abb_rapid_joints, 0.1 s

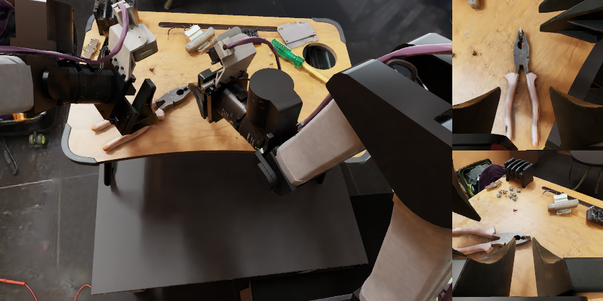R joints 21 115 34 73 -8 0, 425 -38 73, 86 49 -13, 49 -87 -2, 25. L joints -10 109 61 -5 40 36, 404 67 51, 36 -71 -61, -87 -48 5, 77. Camera 56 6 541, 43 -14 -89, -15 -99 9
T_ROB_R: MoveAbsJ [21.1,114.5,34.2,72.8,-8.1,0.2], vmax, fine, tool0;
T_ROB_R: g_MoveTo 25.3;
T_ROB_L: MoveAbsJ [-9.8,108.6,61.2,-4.7,39.7,36.0], vmax, fine, tool0;
T_ROB_L: g_MoveTo 76.8;

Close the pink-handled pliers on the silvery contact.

T_ROB_R: MoveAbsJ [20.7,111.5,33.7,74.0,-8.0,0.1], vmax, fine, tool0;
T_ROB_R: g_MoveTo 26.0;
T_ROB_L: MoveAbsJ [-9.8,106.2,61.4,-3.8,39.2,35.7], vmax, fine, tool0;
T_ROB_L: g_MoveTo 77.3;
